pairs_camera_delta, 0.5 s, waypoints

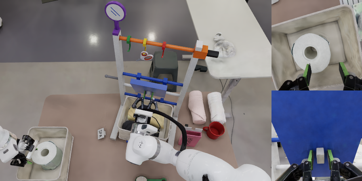R 66 19 1070, 23 -91 35, 97 19 -14, 35. L -512 324 1029, 24 56 79, -14 83 -54, 65. Camera 1233, 0 -55 -84

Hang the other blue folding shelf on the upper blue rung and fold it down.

R: position x=-27 y=+36 z=-45 rotation rx=-6.1 ry=-0.7 rz=+2.4 grip=-35 | L: position x=+0 y=+0 z=+0 grip=-1
